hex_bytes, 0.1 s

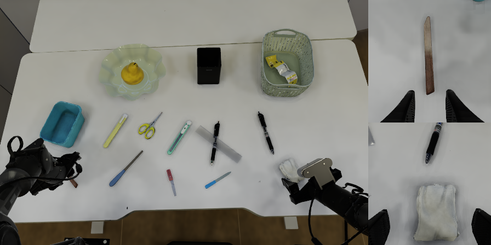R 275 832 208, -31 75 58, 88 1 47, 77. L -373 820 209, -10 99 10, 74 0 67, 26. Camera 887, -4 91 41, 100 5 0

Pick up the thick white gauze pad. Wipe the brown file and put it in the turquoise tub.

7BF8108327F67F98123E77F280386C80578C7FABD9
